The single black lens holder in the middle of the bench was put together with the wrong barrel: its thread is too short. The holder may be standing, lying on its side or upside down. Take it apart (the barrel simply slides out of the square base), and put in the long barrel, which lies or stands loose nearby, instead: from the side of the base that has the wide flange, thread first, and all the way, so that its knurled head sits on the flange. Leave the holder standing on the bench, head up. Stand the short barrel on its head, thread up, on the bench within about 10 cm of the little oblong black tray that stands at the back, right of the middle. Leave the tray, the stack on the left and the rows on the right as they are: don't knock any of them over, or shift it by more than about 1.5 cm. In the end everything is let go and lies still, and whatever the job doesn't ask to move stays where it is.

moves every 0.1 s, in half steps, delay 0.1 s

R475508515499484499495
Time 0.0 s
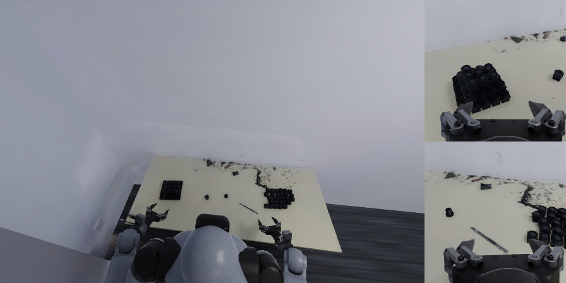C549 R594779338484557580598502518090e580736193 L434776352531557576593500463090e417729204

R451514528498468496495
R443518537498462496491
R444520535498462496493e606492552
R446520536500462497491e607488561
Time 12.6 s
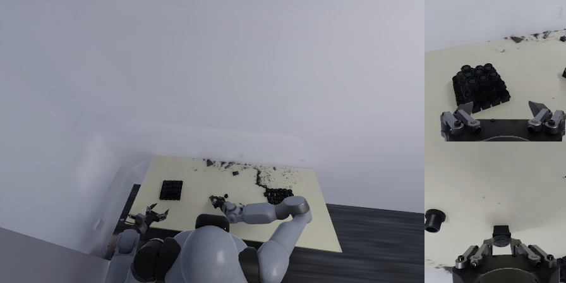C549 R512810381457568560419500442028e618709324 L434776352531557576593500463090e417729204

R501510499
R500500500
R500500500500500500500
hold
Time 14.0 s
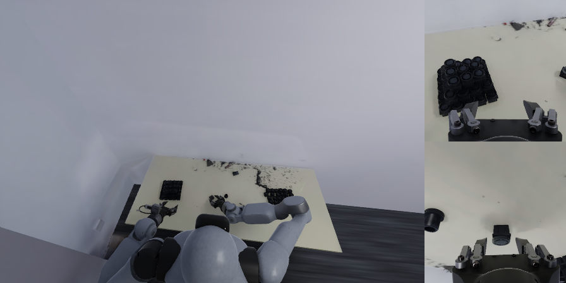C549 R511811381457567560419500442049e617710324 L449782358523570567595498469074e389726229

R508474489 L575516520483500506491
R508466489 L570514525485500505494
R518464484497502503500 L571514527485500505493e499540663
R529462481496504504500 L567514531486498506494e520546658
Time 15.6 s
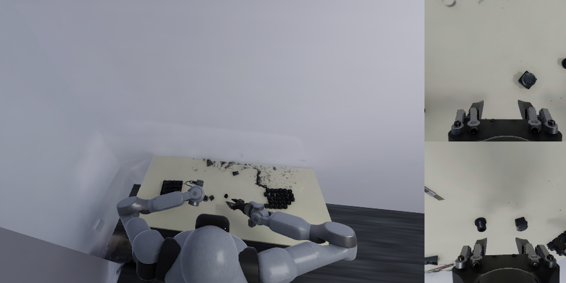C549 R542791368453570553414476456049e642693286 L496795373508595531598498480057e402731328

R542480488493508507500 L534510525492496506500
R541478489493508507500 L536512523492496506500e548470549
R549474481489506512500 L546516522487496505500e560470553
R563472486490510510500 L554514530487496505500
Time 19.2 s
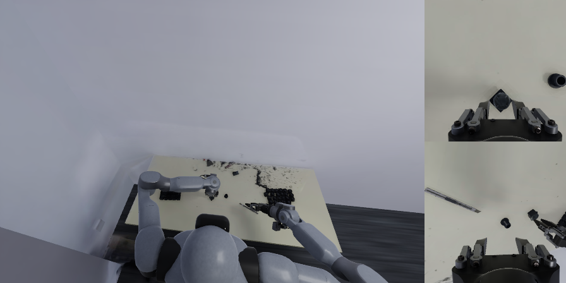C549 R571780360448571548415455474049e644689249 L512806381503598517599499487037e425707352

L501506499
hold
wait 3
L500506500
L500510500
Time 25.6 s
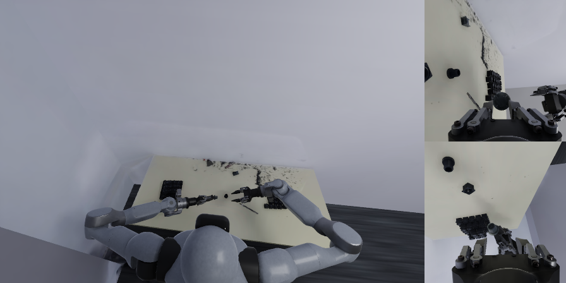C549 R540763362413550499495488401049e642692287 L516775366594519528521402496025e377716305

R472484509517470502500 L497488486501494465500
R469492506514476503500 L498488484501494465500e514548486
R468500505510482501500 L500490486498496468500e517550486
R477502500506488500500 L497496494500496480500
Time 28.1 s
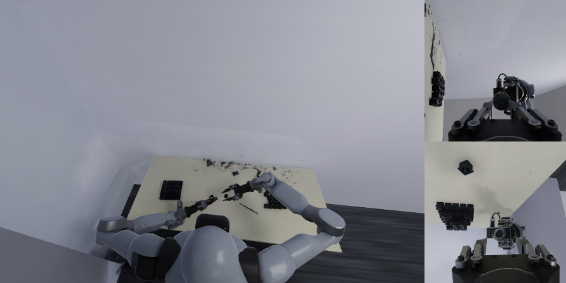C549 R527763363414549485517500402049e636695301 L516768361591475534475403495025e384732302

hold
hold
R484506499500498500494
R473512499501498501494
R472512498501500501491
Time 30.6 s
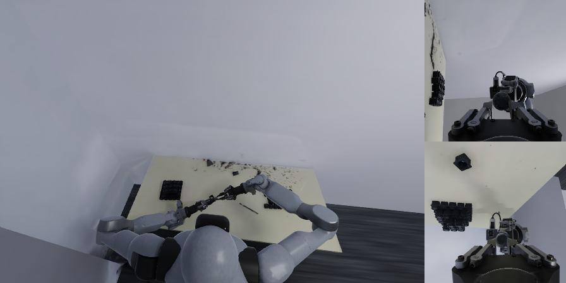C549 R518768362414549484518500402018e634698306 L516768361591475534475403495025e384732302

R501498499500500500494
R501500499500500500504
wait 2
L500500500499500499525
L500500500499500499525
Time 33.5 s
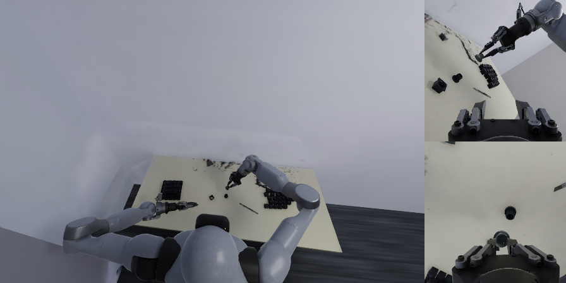C549 R540786392464593491553512416018e617687328 L487775355597516519524419447050e369702289

R532530559518486470500e447454541 L470498496526508525500
R534530560519486471500e443448539 L470498499527508526500
R541530559519484468500 L470498499526506528500
R541532559519486468500 L470496496526506528500
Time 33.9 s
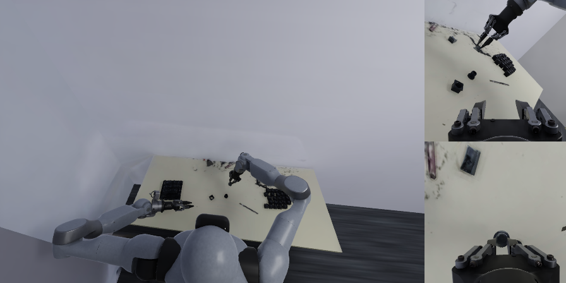C549 R547793403485599501564510424018e606681336 L480776354593532519536436432050e368694284

R534530557518486470500 L472498495527508526500
R534528557518486470500e414452537 L472498498526508525500
R526514539511492480500e434456525 L484496499516504515500
R526514531510494484500 L487496499514504514500
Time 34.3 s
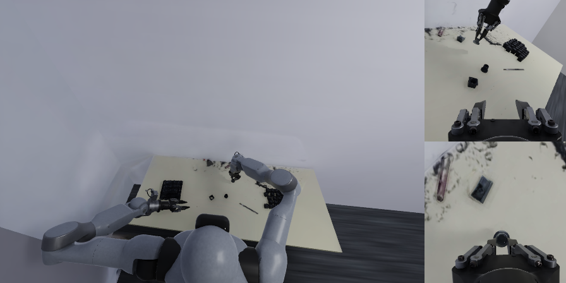C549 R553800413504599512573505432018e594676342 L473776354586545522543456421050e367686279

R526518536511492483500 L484500496516506518500
R518522531510492484500e445490520 L482498499514504517500
R512514520507496490500e455484512 L493496499509502508500
R512510511504500496500 L494498497507502507500
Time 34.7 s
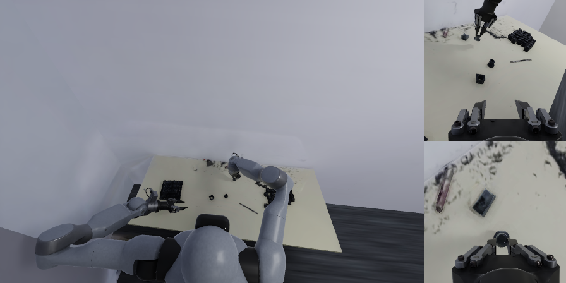C549 R557804418513597518577501437018e585674345 L470777354582552524545468416050e367683276

R504514510 L493498499510504510500
R502518507501500499500e463496509 L492498500509502508500
R500516506e455488509 L494496500507502507500
R504508507 L496498499506502506500
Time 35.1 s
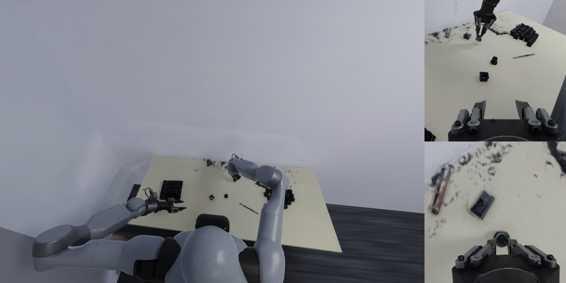C549 R557808419514597519577501437018e580673347 L468777354579556526545475414050e367680274

R507506510 L496498499506502506500
R500510506 L496500499506502506500
R499512504e472498506 L497498500506502506500
R499510504e468494505 L499498499506502503500
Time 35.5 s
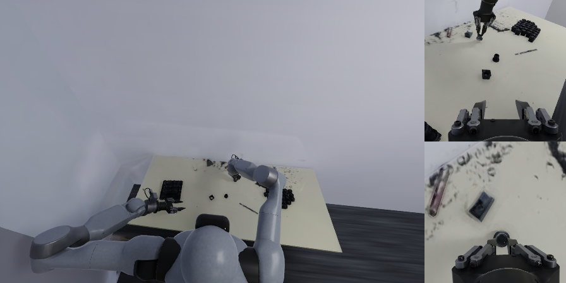C549 R558810419515597519577501437018e577673347 L467777354577558527546480413050e367679273

R504500507
R502494507
R497494506
R497496506
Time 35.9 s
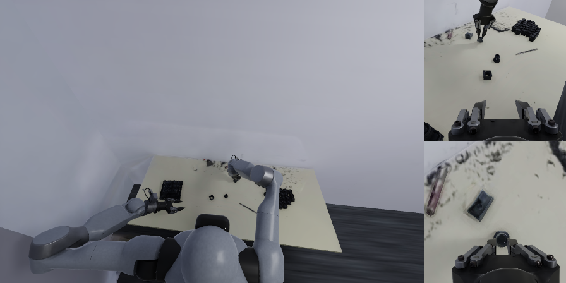C549 R558811420515597519577500437018e574673348 L466777354577558528545482413050e367679273

R497496506
R496496504
R496496504
R497496506
R497496506
R496496504
R496498504
R496498504
R497498503
R497498503
R497498503
R497498503
R497498503
R499498504
R499498504
R500498503
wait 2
R499504501501500499500
R499508501
R497508500
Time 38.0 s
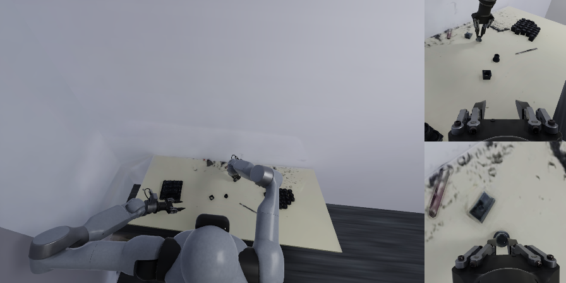C549 R558811420516597520577501437018e573673348 L466777353577558528545482412050e367678273

R501508501
R501508501
R501510501
R501508501
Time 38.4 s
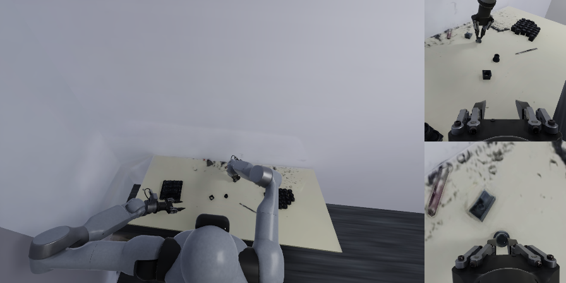C549 R558812420516597520577501437018e573674348 L466777353577558528545482412050e367678273

R500500500
R500500500
hold
hold
R500500500500500500523
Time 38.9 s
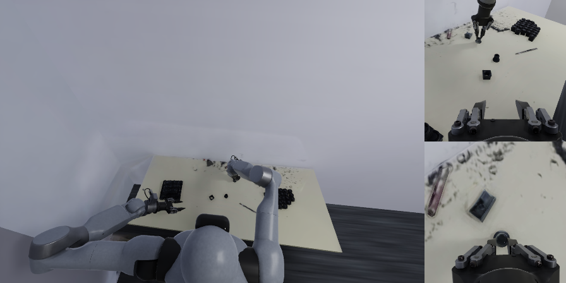C549 R558813420516597520577501436018e573674348 L466777353577558528545482412050e367678273

R500500500500500500523
R500500500500500500517
R500500500500500500505
hold
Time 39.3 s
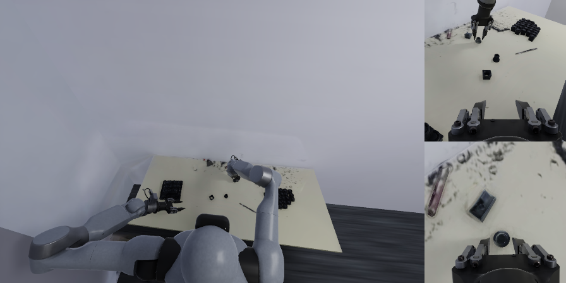C549 R558813420516597520577501436039e573674348 L466777353577558528545482412050e367678273

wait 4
R499482499
R497464497
R488448486499504501500
R481448471496508504500
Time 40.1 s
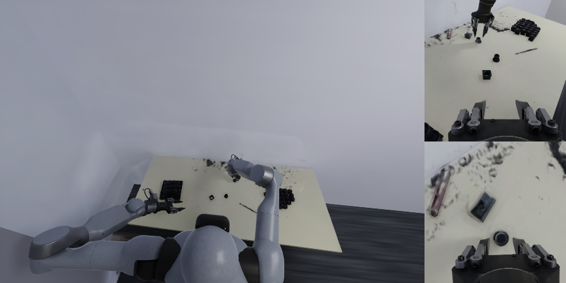C549 R558808420516597520577500436039e573670348 L466777353577558528545482412050e367678273

R471464453495512509511
R466480440492516511511
R465490436490514510508
R465492438490516510507
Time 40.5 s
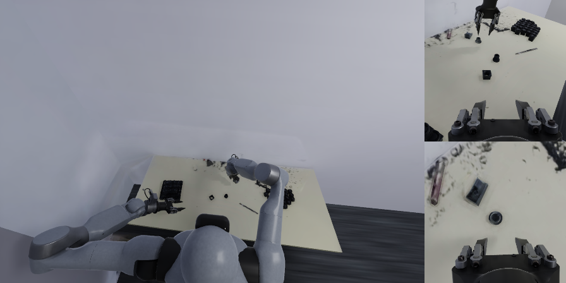C549 R552802410512598514570502429049e577663345 L466777353577558528545482412050e367678273

R463496434490518510505e538498489
R465498436490516510500e544504489
R471500453493510510500
R477500461493508507500
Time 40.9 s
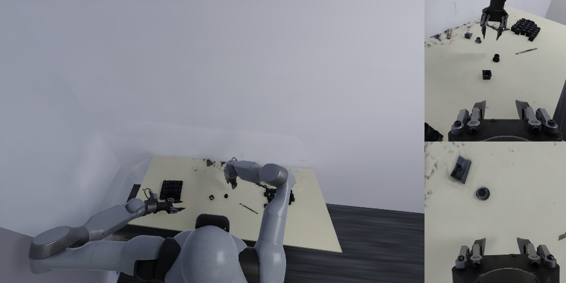C549 R546801399507600507562502421054e583663343 L466777353577558528545482412050e367678273

R481500465494510506500
R481498468496508504500e527510495
R484498473496506504500e530514495
R484502476497506506500
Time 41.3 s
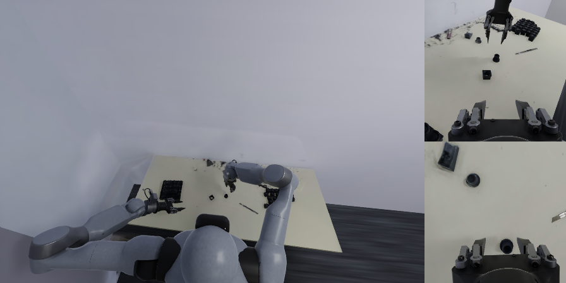C549 R543800392504600503557501418054e586663342 L466777353577558528545482412050e367678273

R487502479497504503500
R490502482497504503500
R491500486
R494502486497504503500
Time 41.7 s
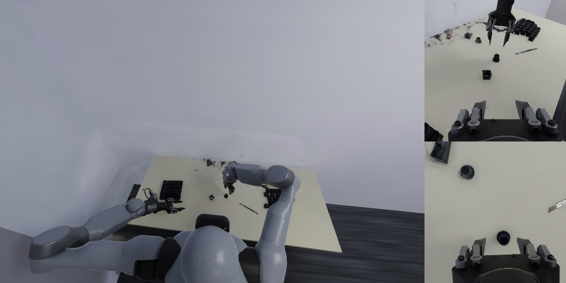C549 R541801389502600502554501416054e589664341 L466777353577558528545482412050e367678273

R491500486e517514497
R493500487499504501500e520514497
R491502489
R496502493
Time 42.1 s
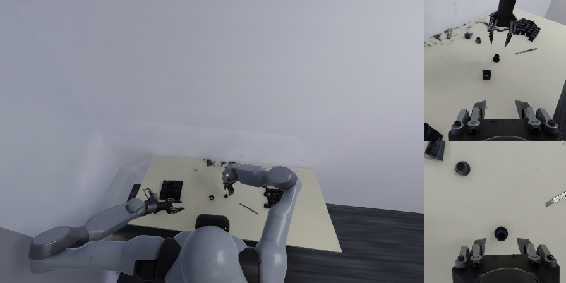C549 R540800387501600501552501415054e591666341 L466777353577558528545482412050e367678273

hold
hold
hold
hold
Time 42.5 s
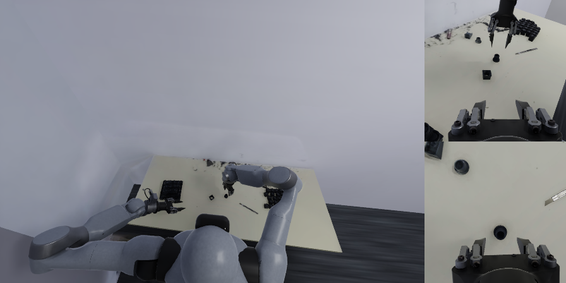C549 R539801386500600501552500415054e591666341 L466777353577558528545482412050e367678273

hold
R499518499499500501494
R497532497499500501494
R497534497500500500488
R499524501501498499491
R501520501501498499493
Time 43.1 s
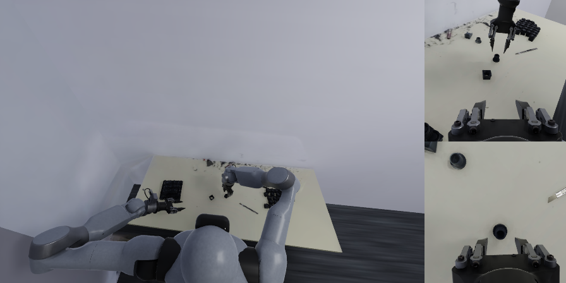C549 R538806385499600500552500414045e591670342 L466777353577558528545482412050e367678273

R503518503
R504516501
R504514504
R504514504
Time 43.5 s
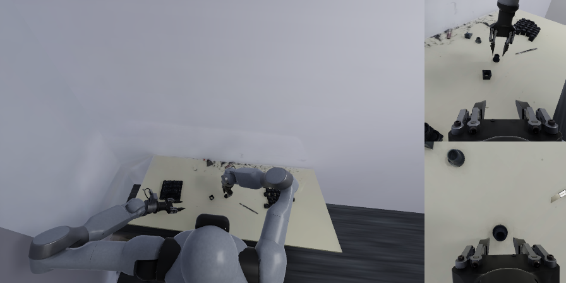C549 R538809385499600500552501415040e590672343 L466777353577558528545482412050e367678273

R503514503
R503512503
R503508503
R504504504
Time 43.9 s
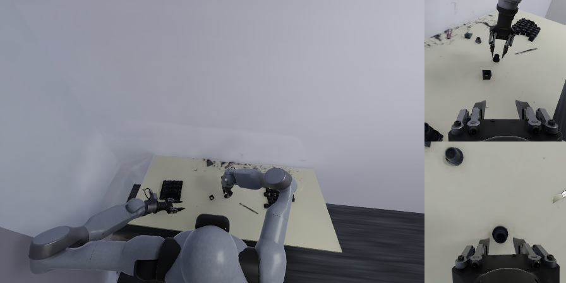C549 R538811385499600500552501415040e590673344 L466777353577558528545482412050e367678273

R503502503
R503502503
R503502503
R503500503
R502500504
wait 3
R501500501500500500494
R503500500500500500494
R503500500500500500488
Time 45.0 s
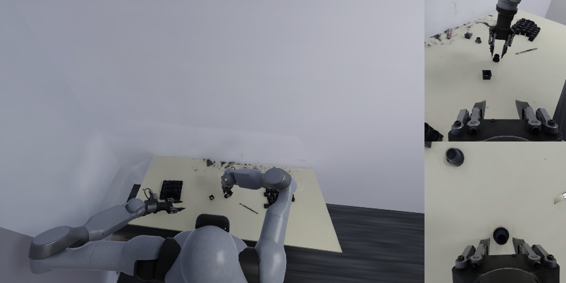C549 R538812386500600501552501415037e589674344 L466777353577558528545482412050e367678273

R503500500500500500488
R500500500500500500488
R500500500500500500488
R500500500500500500488
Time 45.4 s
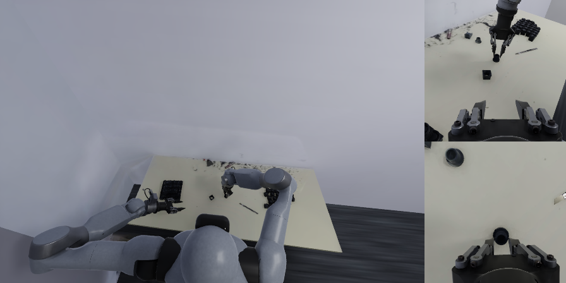C549 R538812386500600501552501415022e589674344 L466777353577558528545482412050e367678273

R500500500500500500489
R500500500500500500490
R500500500500500500494
R500500500500500500494
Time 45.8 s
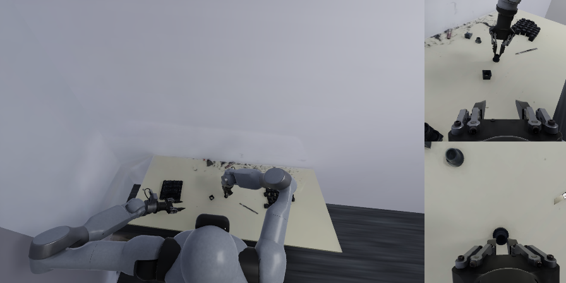C549 R538812386500600501552501415018e589674344 L466777353577558528545482412050e367678273

R500500500500500500494
R500500500500500500504
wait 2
R500472500 L513498501516502498500
R499444499499502501500 L524498501531504497500
R491436495492506509500 L532502489532504495500
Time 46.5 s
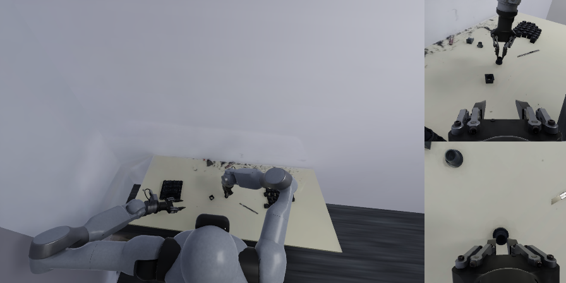C549 R539809385500600500552500415018e590672343 L468776355577555532544491411050e367679273

R486448489485508516500 L535502489532504495500
R484460485482512522500 L537500491534504494500
R483464489481514523500 L534500491534504494500
R481468485479514524500 L531504491532504495500
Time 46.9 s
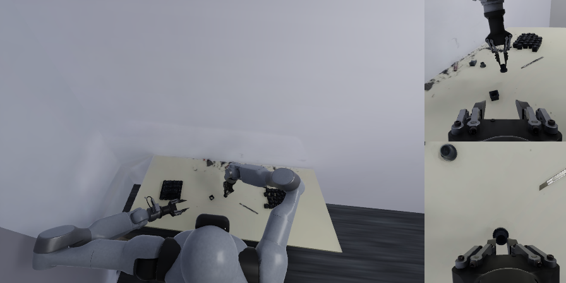C549 R536799382488599489547496412018e596669340 L474775354580542543542514410050e367682276

R481468485479514524500 L531504494532504495500
R483468483476514525500 L530504495534504494500
R481468485476514525500 L530504495534504494500
R483470486479516524500 L528508497532504495500
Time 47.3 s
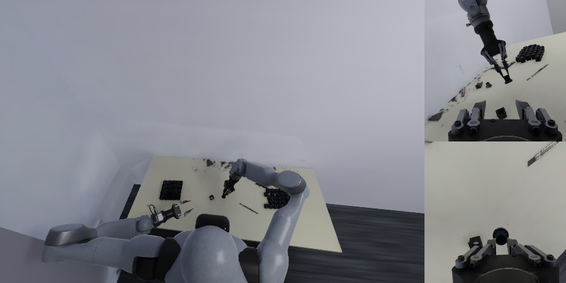C549 R532793377469592474540488409018e602673337 L481774354583526550540536416050e367689281

R483468483479516524500e532534487 L528506497532502495500
R483468483476514525500 L527506498532502495500
R480468483478514526500 L528506497534504494500
R481470485479514524500 L527506498535504495500
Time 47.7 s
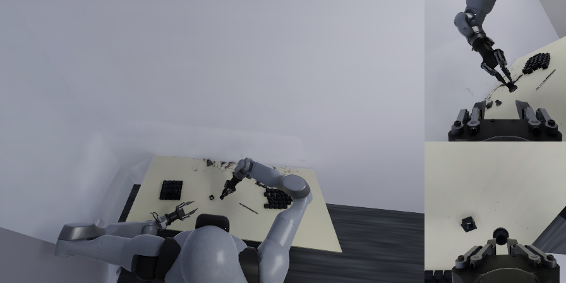C549 R528786373451579464533479408018e608679335 L487773353585509552540555427050e369701286

R484468482476514525500 L527508498534504496500
R483468483476514525500 L525506499534502496500e518568504
R484468485478514523500 L526504502537502496500e521570501
R483468483479514524500 L526506502535502495500
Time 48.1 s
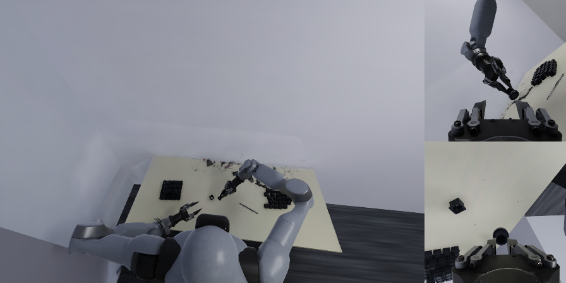C549 R525779369434562458529469409018e612686332 L494773352587492549540571442050e372714289

R481468482478514526500 L526506505535502495500
R483470481476514525500 L531504508531502497500
R484472482478514523500 L531502511527500498500
R493482490488508513500 L519500510516500498500
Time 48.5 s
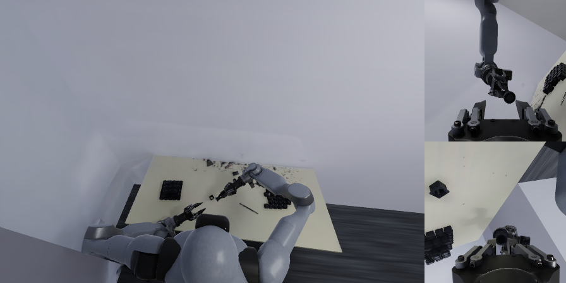C549 R521773365420542456526459413018e615692330 L500772352587477543541582460050e377725291

R496488493492504509500 L516498512
R490484493492504509500 L517496514
R493490493492506509500 L520494514
R494490494493504507500 L516494510
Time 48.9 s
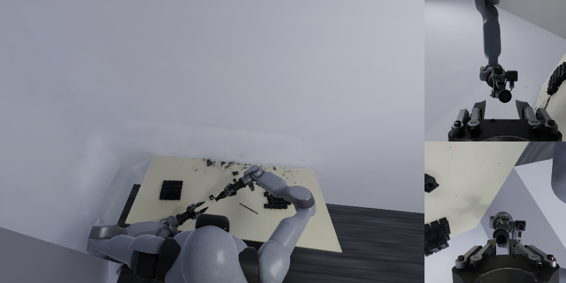C549 R520770363416534457525455414018e617695328 L504772354587475542542583463050e379729293

R494490494494502506500 L513494510
R494490497496502504500 L511494508
R496490496496502504500 L511492508
R496490496494502506500 L513494507
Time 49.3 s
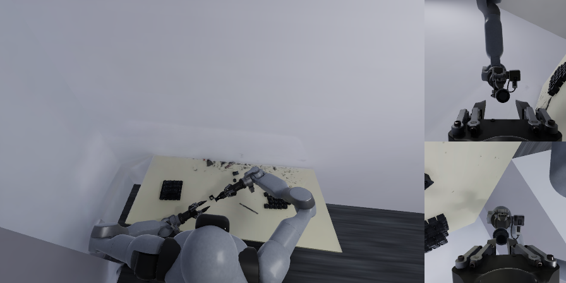C549 R519769362414529458525453415018e618696327 L506772355587475542542583464050e380730294

R496492496496502504500 L511494508503500500500
R499496499 L506496506
R497496500 L502498504
R497496500
